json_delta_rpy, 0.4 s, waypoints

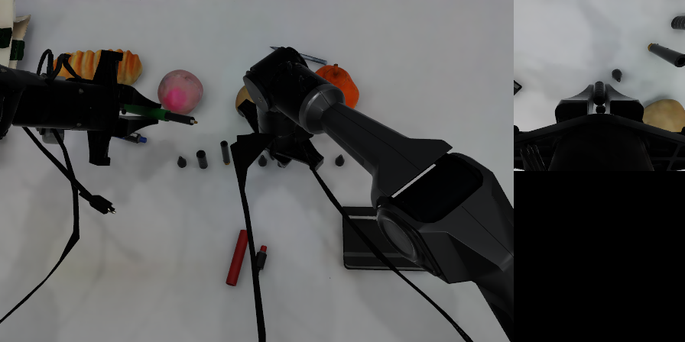R 417 -10 35, 4 -3 -100, 67 74 1, 13. L 426 174 150, 36 -60 -72, -82 17 -55, 14. Camera -1 6 841, 44 2 -90, 0 -100 -3

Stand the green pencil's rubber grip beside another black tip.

{"right": {"position": {"x": -0.3, "y": -0.6, "z": -6.1}, "grip": 0.26}, "left": {"position": {"x": -0.2, "y": 0.0, "z": -0.2}, "grip": 0.00}}
